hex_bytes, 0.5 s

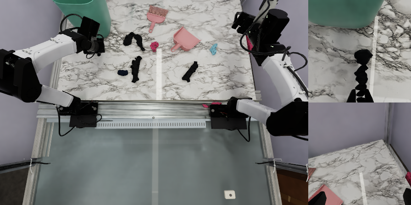R 410 560 519, 4 36 93, 97 22 -12, 94. L -294 726 476, -5 88 47, 100 0 9, 9. Camera 812, 1 97 23, 100 -1 0

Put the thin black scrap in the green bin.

8008008008008008000008DF7C35B77B57DA835F1B
